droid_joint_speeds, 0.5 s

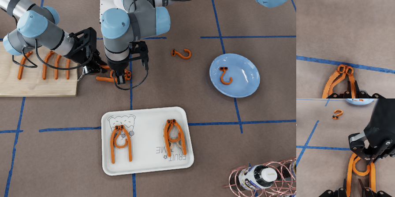R joints 27 -68 85 -28 116 -8, 357 -110 23, -1 58 -82, 100 2 0, 29. L joints -24 -147 -71 -96 -107 190, 409 -45 21, 0 0 -100, 99 12 0, 11. Camera 857 -12 814, -41 8 -91, 7 100 6

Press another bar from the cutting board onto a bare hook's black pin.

[0.17, -0.45, 0.60, -0.55, 0.14, -0.90, 0.72, -0.15, -0.08, -0.09, 0.22, -0.09, -0.59, 1.00]
